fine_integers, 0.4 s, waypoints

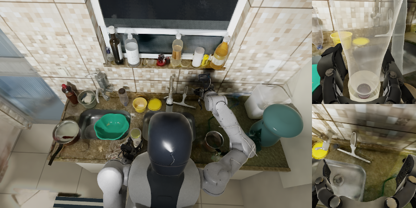R 557 -235 335, 81 13 -57, 16 -99 1, 121. L 279 173 123, 91 -34 22, -35 -94 1, 64. Camera -142 26 1286, 51 3 -86, 4 -100 0
55662,-23468,33548,-27168,-2291,-14189,12060,27945,17299,12310,17722,-3100,22163,6368

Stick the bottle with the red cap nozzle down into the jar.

55662,-23468,33548,-27168,-2291,-14188,12060,28009,17241,11254,17706,-3116,22165,5396
